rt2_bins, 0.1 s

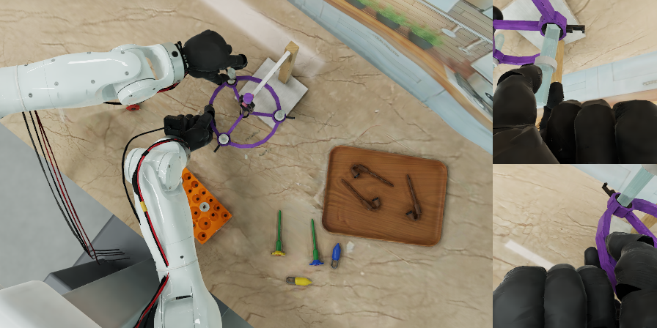R 507 92 106, 100 1 -5, 5 -22 97, 12, tips -22 -121 185, -7 -145 193, -24 -119 109, -11 -114 98, 0 -120 88. L 588 89 185, 2 -46 -89, 100 -1 2, 12, tips -33 141 198, -27 154 190, -32 128 106, -16 126 95, -5 130 83. Camera 352 -123 1292, 9 6 -99, 61 -79 0

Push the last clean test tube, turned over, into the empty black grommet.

0 128 128 128 128 128 128 255 128 128 128 128 128 128 128 128 128 128 128 128 128 128 128 128 128 126 128 128 128 255 128 128 128 128 128 128 128 128 128 128 128 128 128 128 128
